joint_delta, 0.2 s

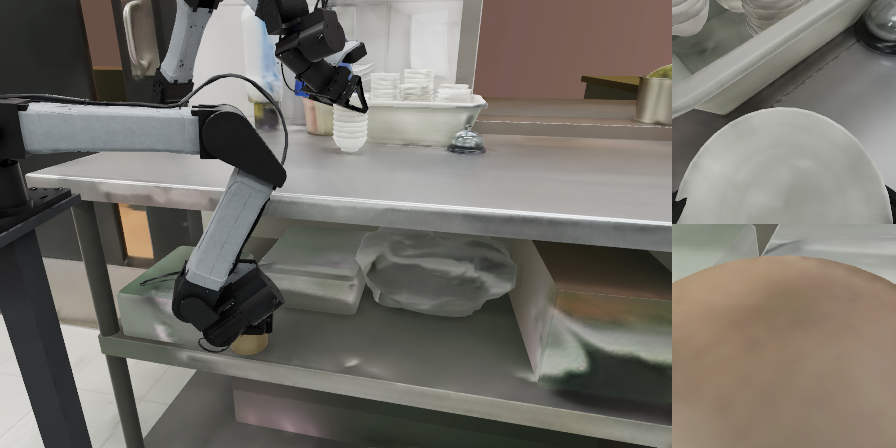R joints 16 183 64 63 -62 -52, 244 -85 89, 0 92 -39, 100 -1 -2, 77. L joints -39 126 98 -45 -51 -66, 450 115 456, 63 49 -60, 59 -80 -3, 73. Camera 422 -825 557, 0 93 -37, 100 0 0

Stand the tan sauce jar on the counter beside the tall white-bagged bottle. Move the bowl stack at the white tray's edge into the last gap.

R471440443446482443459 L499480580408494498459
